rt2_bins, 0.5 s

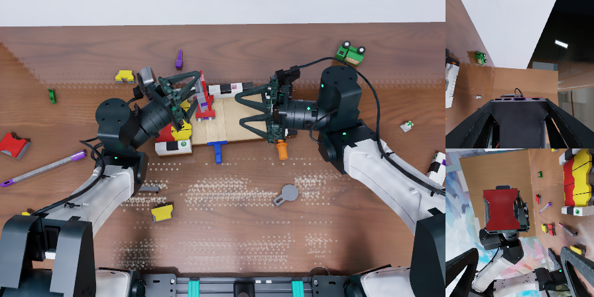R 346 5 234, 16 98 -14, -12 -12 -99, 86. L 403 98 245, 67 -74 0, 8 8 99, 52. Camera 54 30 794, 35 2 -93, 0 -100 -2

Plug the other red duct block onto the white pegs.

0 126 132 120 130 130 133 14 128 128 116 127 128 127 223
